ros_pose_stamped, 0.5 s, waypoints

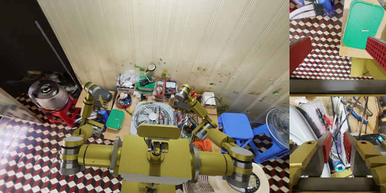R 458 -251 186, -1 -15 -99, -39 -91 14, 21. L 419 431 228, 4 0 -100, 0 -100 0, 83. Camera -167 38 1352, 55 3 -83, 7 -100 0
right_pose: {position: {x: 0.4576, y: -0.2510, z: 0.1860}, orientation: {x: 0.977, y: -0.201, z: 0.011, w: 0.075}}
right_gripper: {position: 0.0208}
left_pose: {position: {x: 0.4193, y: 0.4312, z: 0.2276}, orientation: {x: 1.000, y: 0.002, z: 0.019, w: 0.002}}
left_gripper: {position: 0.0830}

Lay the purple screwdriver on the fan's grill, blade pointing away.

right_pose: {position: {x: 0.4526, y: -0.2833, z: 0.0238}, orientation: {x: 0.959, y: -0.271, z: -0.025, w: 0.083}}
right_gripper: {position: 0.0200}
left_pose: {position: {x: 0.4193, y: 0.4312, z: 0.2276}, orientation: {x: 1.000, y: 0.003, z: 0.019, w: 0.002}}
